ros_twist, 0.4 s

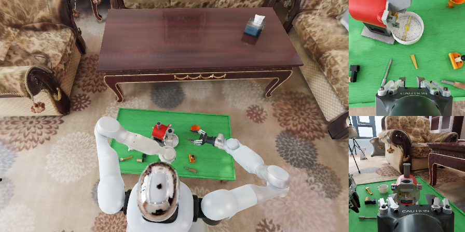R 488 -123 433, 31 91 -27, 95 -32 0, 68. L 343 4 336, 25 -3 -97, -6 -100 1, 26. Camera -85 -34 1651, 51 2 -86, 8 -100 2

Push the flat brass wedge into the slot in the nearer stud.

right_twist: {linear: {x: -0.025, y: -0.118, z: 0.058}, angular: {x: 0.00, y: 0.00, z: 0.00}}
right_gripper: {position: 0.070}
left_twist: {linear: {x: 0.059, y: -0.016, z: -0.056}, angular: {x: -0.01, y: 0.26, z: 0.33}}
left_gripper: {position: 0.026}
